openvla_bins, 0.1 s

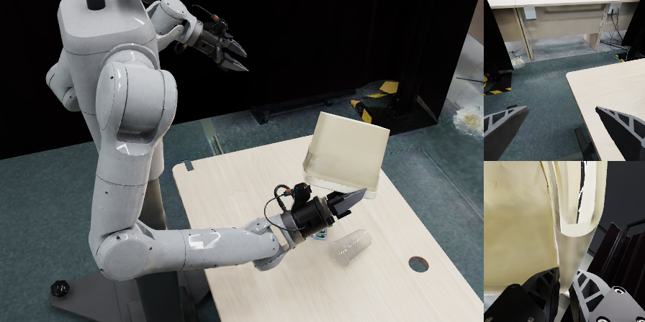R 261 68 1109, 86 -48 -15, -5 21 -98, 9. L 4 -293 1536, 83 39 40, 3 68 -73, 79. Camera 1083, 0 -73 -68

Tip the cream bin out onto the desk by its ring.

129 129 123 116 133 131 0 128 128 128 128 128 128 255
